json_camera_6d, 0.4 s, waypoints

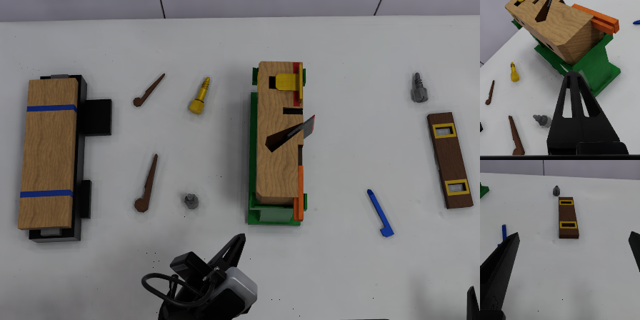R 378 186 767, -6 -95 32, 100 -7 -2, 94. L -1 109 733, 49 -68 55, 71 68 20, 0. Camera 913, 0 -30 -95
{"right": {"position": [0.378, 0.186, 0.767], "rotation": [-0.041, -0.315, -0.948, 0.997, -0.071, -0.020], "gripper": 0.094}, "left": {"position": [-0.001, 0.109, 0.733], "rotation": [0.507, -0.293, -0.811, 0.709, 0.677, 0.199], "gripper": 0.000}}

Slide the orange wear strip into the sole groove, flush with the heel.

{"right": {"position": [0.378, 0.186, 0.767], "rotation": [-0.041, -0.315, -0.948, 0.997, -0.071, -0.020], "gripper": 0.094}, "left": {"position": [0.046, 0.119, 0.745], "rotation": [0.541, -0.227, -0.809, 0.651, 0.722, 0.233], "gripper": 0.000}}
